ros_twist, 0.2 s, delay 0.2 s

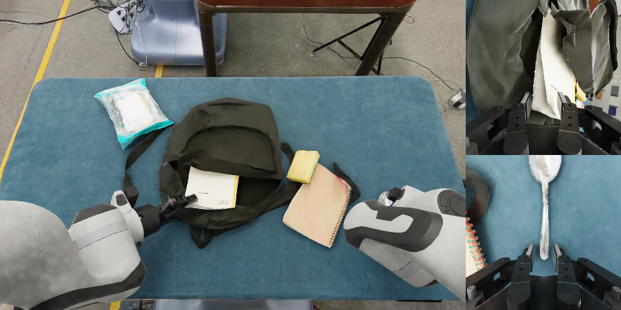R 326 -394 26, -1 1 -100, -52 -86 0, 26. L 412 112 66, 45 -72 -53, 29 -45 85, 36. Camera 221 -17 851, 39 1 -92, -1 -100 -1

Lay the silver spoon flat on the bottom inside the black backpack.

right_twist: {linear: {x: -0.002, y: -0.001, z: 0.003}, angular: {x: -0.02, y: -0.02, z: 0.00}}
right_gripper: {position: 0.000}
left_twist: {linear: {x: -0.002, y: -0.001, z: 0.000}, angular: {x: 0.01, y: -0.01, z: 0.01}}
left_gripper: {position: 0.000}
